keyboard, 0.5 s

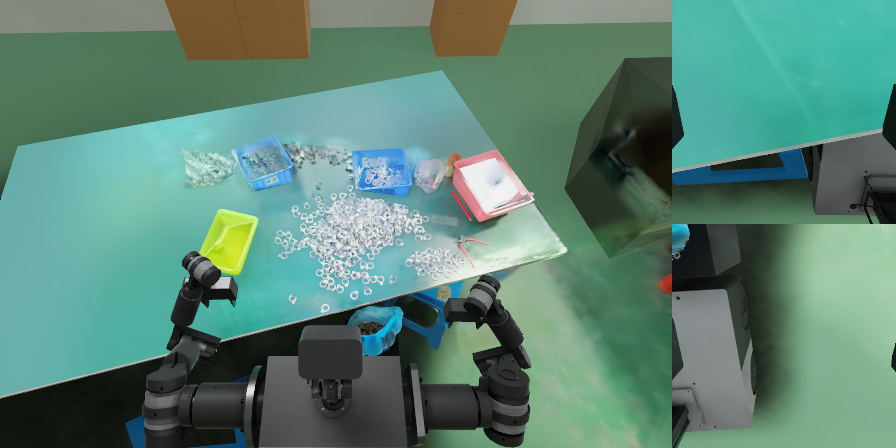R 405 1226 403, 3 100 -3, 100 -3 -5, 86. L -435 1224 484, -1 100 -3, 100 1 2, 86. Camera 1338, -2 83 55, 100 2 0

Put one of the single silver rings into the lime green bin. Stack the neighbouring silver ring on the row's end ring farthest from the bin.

L> d87 f46 w39 i7 e7 l1
